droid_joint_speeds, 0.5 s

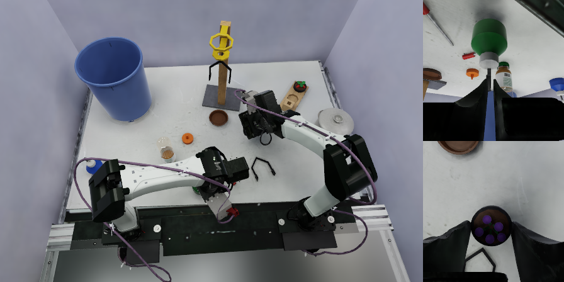R joints 24 92 57 -18 -2 -3, 349 -147 88, 54 28 -79, 46 -89 0, 57. L joints -76 94 77 -74 -10 74, 133 59 137, 15 9 -98, -51 86 0, 6. Camera -158 35 957, 47 -2 -88, -5 -100 0

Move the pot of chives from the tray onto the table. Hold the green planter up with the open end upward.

[0.21, 0.12, -0.09, 0.22, -0.03, -0.04, 0.82, 0.00, 0.00, 0.00, 0.00, 0.00, 0.00, 1.00]
